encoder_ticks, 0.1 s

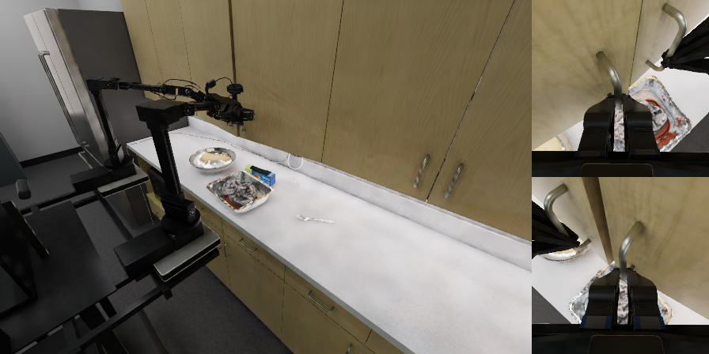R joints 21 -2 12 28 30 -36, 458 -64 415, 63 49 -60, 62 -79 0, 7. L joints -28 -1 9 -17 28 23, 454 27 412, 62 -49 -61, -62 -78 0, 7. Camera -228 -897 780, 61 59 -52, 70 -72 0
2292,2030,2185,2372,2388,1638,7,1730,2042,2154,1858,2364,2306,7

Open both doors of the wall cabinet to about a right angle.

2290,1938,2267,2416,2388,1592,0,1723,1946,2245,1816,2355,2350,0
